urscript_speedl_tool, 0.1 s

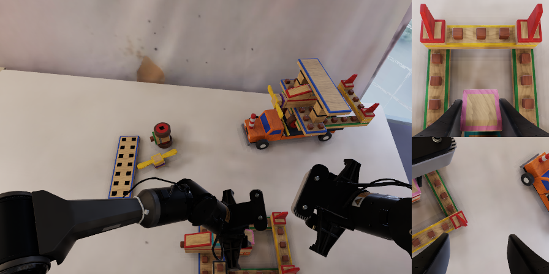R 195 485 222, -25 82 51, 45 -37 81, 49. L 88 632 201, 49 87 1, 1 1 -100, 31. Camera 733, 0 79 61, 100 0 0

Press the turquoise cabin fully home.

speedl(in_tool([0.000, 0.000, 0.000, 0.00, 0.00, 0.00]), a=5) # right
rq_move(128) # right
speedl(in_tool([-0.007, 0.002, 0.007, 0.00, 0.00, 0.00]), a=5) # left
rq_move(255) # left
